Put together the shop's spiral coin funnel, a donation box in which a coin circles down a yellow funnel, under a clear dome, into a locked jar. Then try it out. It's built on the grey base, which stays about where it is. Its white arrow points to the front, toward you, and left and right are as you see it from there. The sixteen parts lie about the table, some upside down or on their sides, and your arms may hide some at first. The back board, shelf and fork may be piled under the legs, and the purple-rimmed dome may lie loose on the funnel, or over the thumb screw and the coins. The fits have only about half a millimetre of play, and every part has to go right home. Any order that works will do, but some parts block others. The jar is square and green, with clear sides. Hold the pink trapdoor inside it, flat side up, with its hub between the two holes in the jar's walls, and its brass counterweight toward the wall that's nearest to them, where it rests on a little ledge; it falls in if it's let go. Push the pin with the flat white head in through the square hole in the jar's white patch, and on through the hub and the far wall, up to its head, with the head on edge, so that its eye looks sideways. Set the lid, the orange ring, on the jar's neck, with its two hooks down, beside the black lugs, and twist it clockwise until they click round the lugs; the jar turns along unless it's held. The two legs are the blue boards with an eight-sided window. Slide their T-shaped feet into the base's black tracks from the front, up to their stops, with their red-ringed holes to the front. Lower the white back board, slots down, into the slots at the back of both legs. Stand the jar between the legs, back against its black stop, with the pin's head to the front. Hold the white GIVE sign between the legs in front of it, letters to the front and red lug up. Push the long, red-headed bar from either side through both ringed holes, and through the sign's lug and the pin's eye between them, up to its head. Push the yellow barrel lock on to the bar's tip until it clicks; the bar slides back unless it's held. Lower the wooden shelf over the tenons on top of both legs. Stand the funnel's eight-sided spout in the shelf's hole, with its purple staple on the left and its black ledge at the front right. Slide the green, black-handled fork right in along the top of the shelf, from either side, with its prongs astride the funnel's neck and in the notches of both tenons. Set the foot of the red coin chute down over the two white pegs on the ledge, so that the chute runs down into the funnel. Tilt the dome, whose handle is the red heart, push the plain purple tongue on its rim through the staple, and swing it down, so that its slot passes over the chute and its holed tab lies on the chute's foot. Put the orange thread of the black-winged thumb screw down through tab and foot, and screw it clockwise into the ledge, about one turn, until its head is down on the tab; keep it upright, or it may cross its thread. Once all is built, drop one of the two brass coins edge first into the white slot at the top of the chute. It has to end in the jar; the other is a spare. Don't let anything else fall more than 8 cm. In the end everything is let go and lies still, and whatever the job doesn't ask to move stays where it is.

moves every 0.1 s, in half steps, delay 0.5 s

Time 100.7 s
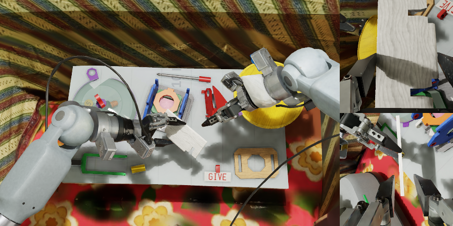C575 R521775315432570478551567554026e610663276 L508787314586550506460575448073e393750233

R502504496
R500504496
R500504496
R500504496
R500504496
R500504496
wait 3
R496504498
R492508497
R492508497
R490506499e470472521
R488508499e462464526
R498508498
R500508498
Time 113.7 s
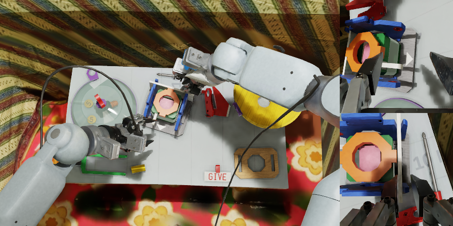C575 R509805351463592510523499597021e581673297 L492805319566570527486547413060e392750223

R515492529522442476500 L609538417478490502500
R524504520520458474500 L565522447488496499500e560520476
R530512515517472472500e488502503 L520510480e526508481
R528524503510494475500e500524504 L494506503
R520532498504512483500
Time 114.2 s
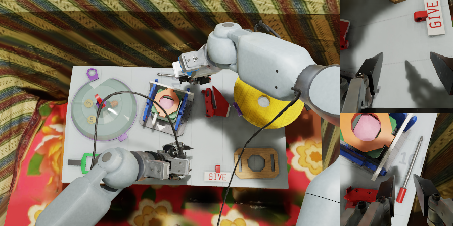C575 R512800359474596510466481592025e575667298 L519814300562575520495529404060e408759219

R524546500501536492500
R525552506498556500500
R523556510493566507500e522586500
R519552514491570513500e528592495
R519550512491572515500 Le511502491
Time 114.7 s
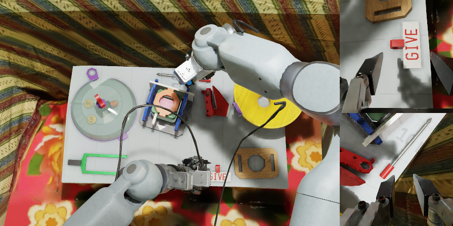C575 R519802364493598519440481577025e569667300 L530818292562577516498522402060e419763216

R519548512493568513500 Le511502491
R511528509497538506500
R509510505500512502500
R502498504
hold
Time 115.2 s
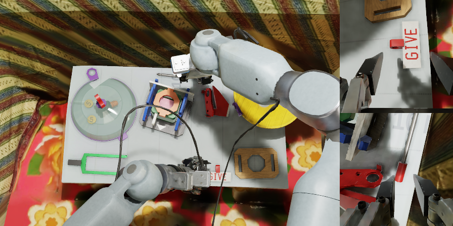C575 R524815364499599515488485598025e571682300 L530818292562577516498522403060e419763215

hold
hold
hold
hold
hold
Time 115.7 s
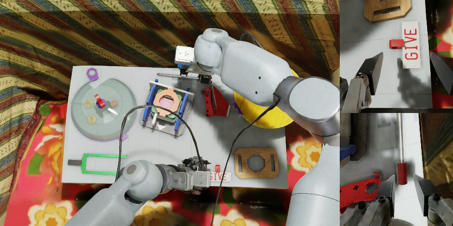C575 R526820365498599514511486598025e572690299 L530818292562577516498522403060e420764214

R500506500 L502504502
R500510502 L506508501
R500510502 L508508503
R496510504 L508506503
R496512502 L510506503
R498512502 L508506503
R500512504e484500504 L510508503
R500512504e482500504 L510508503
R503510506 L510508501
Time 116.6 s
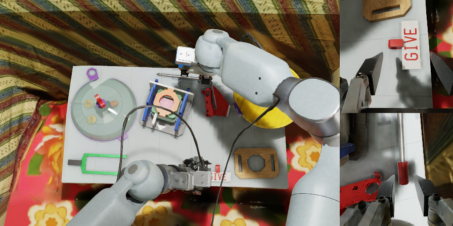C575 R526821365498599514512486598025e572691299 L531820292562577516498522402060e421764214

R503510506 L508508503
R500512502 L508508503
R498512502 L508506503
R498512504 L510506503
R498512504 L510508503
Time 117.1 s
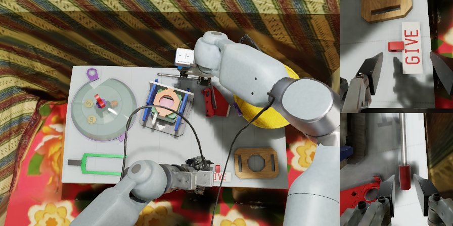C575 R526824366498599514512487598025e569693300 L533822293562577516498522402060e422764215

R500512502 L508506503
R500512502 L508508503e497500514
R500512502 L510508503e498500516
R498512502 L506508501
R498506502 L502504500
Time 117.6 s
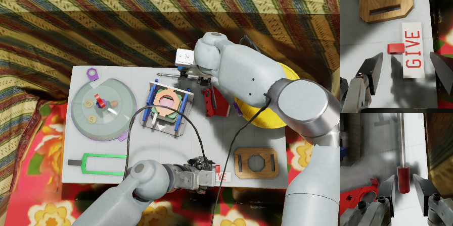C575 R526827366498599514512486598025e568695300 L534824293562577516498522402060e424765215

L502500502
hold
hold
hold
hold
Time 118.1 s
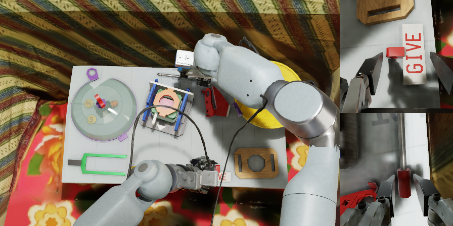C575 R526829367498599514512486598025e567697300 L536826294562577516498522402060e424765217

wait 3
R500500500500500500474 L500500500500500500473
R500500500500500500474 L500500500500500500473
R500500500500500500484 L500500500500500500481
R500500500500500500484 L500500500500500500485
R500500500500500500484 L500500500500500500485
L500500500500500500485
R500472500 L500474500
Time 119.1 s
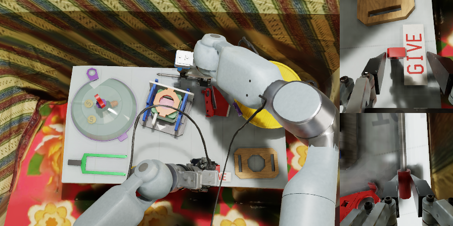C575 R526830367498599514511486598016e567696300 L536826294562577516498522403050e424765217

R500446500 L500446500
R500430504 L483428514518504496490
R498430500 L464430526532508495490
R492438485507498509490 L433450535546510494490
R488442475516498519490 L416456546557512490490
R484458443523498528490 L387480553562514492490
R474468422528496536490 L375492560563516490490
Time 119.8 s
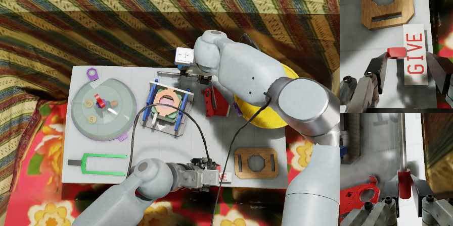C575 R526823367499599514511486598016e570692300 L536820294562576517498524403048e422764217

R489474389513500531490e614486433 L369518563562514492490
R504474373500506520490e589476439 L375538556558512494490
R514472398493508509490 L407544537544510496490
R524482413488510501490 L430550525532506499490
R525482427488510499490 L450538523530506497490
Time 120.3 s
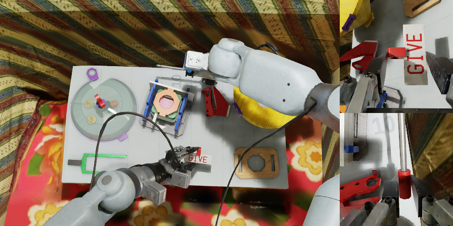C575 R525809363485594529514473595016e588683294 L517806305572555542493567426048e401755210

R527482427488512499490e522462478 L452538523528506497490
R538492416491514491490e518464480 L469528513516504500490
R553504402496512482490 L486518503
R556534398508508475490
R554556410519506466490
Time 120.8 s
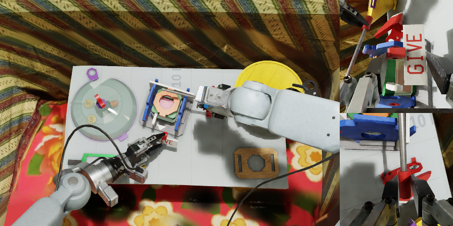C575 R529804339477593529524476594016e607679280 L495811316580527554493593464048e389747210

R529566427515500470490e441528558
R507562449512498479490
R500536478507500489490
R497516486e485510511
R498498504e493492507
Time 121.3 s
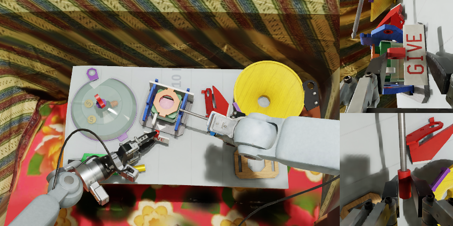C575 R542807320495594533532470590016e611676277 L490815318581522555492596473048e390748213

R500498504
hold
hold
hold
R496498502 L503500510
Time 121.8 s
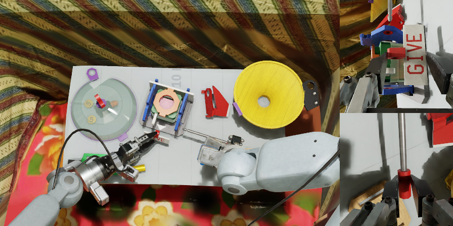C575 R545816312507592540527460588016e602682285 L490815318581522554492596473048e390748213

R490498503 L508500519
R484498504e466476525 L506502524
R484498504500498502490e457468530 L506502522
R493496507 L501502514
L503502512
Re466474519 L503504512500500500490
Re454466525 L503502514
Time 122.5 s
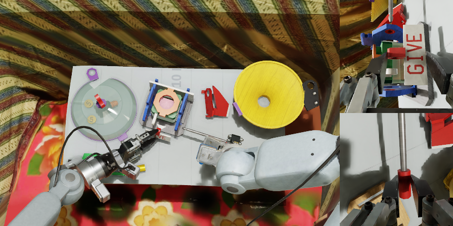C575 R543816312507592540528460588016e600681286 L491815320581521554492596474048e391749214

R502498504 L501502510
R506500499 L501502508
Re462476518 L503502510
Re452470521 L503502510
L501502506
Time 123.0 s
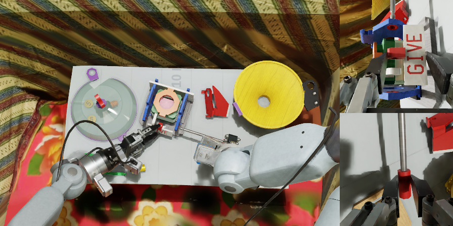C575 R542816312505592540527460588016e592676291 L492815324581521554493596474048e393751217

L498504500
L498504500
hold
hold
hold
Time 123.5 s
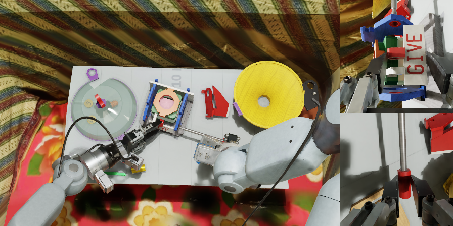C575 R542816313505591540527460588016e584670295 L493814326581521554492596474048e394751218

R496500500
R494500501
R494500501
R494500503e473492511
R490500505e469492511
R489498509
R489500507
R485500508
